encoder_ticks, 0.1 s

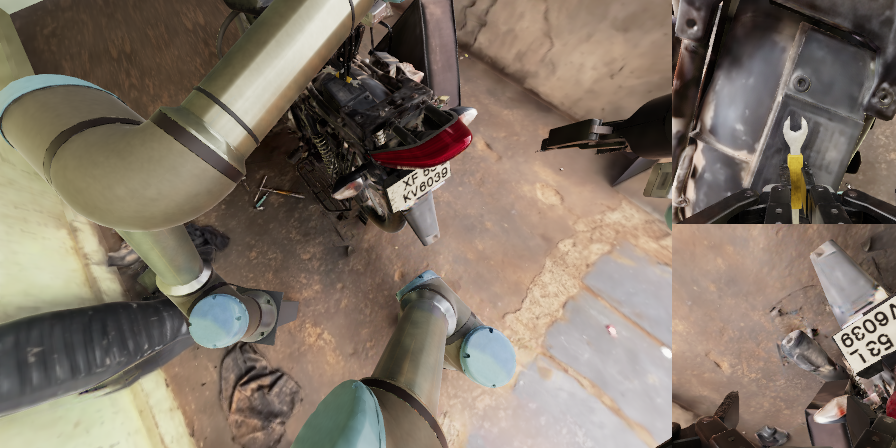R joints 45 -126 111 -97 -72 -41, 376 -365 883, 47 -1 -88, -1 100 -2, 87. L joints 58 -65 56 -82 -90 -89, 637 63 811, 0 0 -100, -85 53 0, 11. Camera 77 3 1220, 32 8 -94, 11 -99 -5
2564,613,3307,950,1234,1580,87,2710,1305,2688,1117,1023,1037,11

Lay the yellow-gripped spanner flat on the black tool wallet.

2564,613,3307,950,1234,1580,87,2723,1292,2646,1172,1023,1044,0
